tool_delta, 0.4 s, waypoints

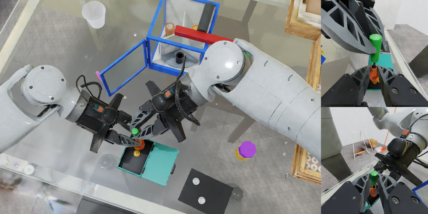R -53 679 182, -76 51 -41, -47 0 88, 14. L -56 743 182, 76 57 -31, -37 -1 -93, 14. Camera 834, 0 94 34, 100 0 0

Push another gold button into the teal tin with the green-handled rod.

R561500462500500499486 L500499500500500500486
